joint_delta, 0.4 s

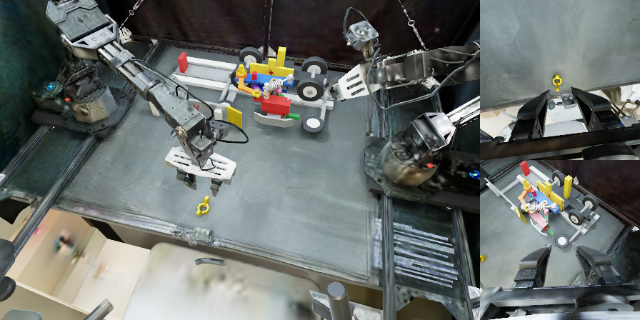R joints 23 -46 52 -45 70 80, 55 -243 213, 50 50 -70, 71 -71 0, 44. L joints -26 32 -18 1 74 -112, -229 19 84, 1 -2 -100, -9 -100 2, 43. Camera -563 -161 708, 57 15 -81, 25 -97 -1

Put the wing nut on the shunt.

R500500500500500501501 L480521527502454525501
